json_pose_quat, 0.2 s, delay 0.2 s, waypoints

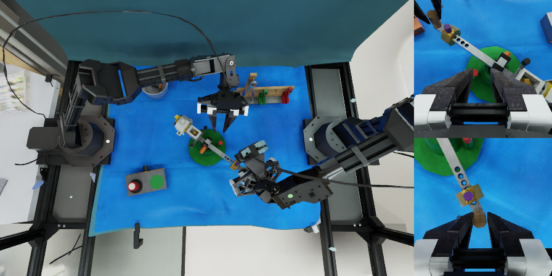R -115 -118 111, 38 19 -91, 46 -89 1, 18. L 6 -29 162, -74 6 -67, 3 100 6, 24. Camera -167 21 772, 23 -2 -97, 0 -100 2
{"right": {"position": [-0.115, -0.118, 0.111], "rotation": [0.049, -0.948, -0.232, -0.211], "gripper": 0.018}, "left": {"position": [0.006, -0.029, 0.162], "rotation": [0.406, -0.001, -0.913, -0.031], "gripper": 0.024}}

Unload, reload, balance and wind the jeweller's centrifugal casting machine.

{"right": {"rotation": [0.050, -0.949, -0.232, -0.210], "gripper": 0.004}, "left": {"position": [0.010, -0.051, 0.111], "rotation": [0.422, -0.043, -0.905, -0.025], "gripper": 0.025}}
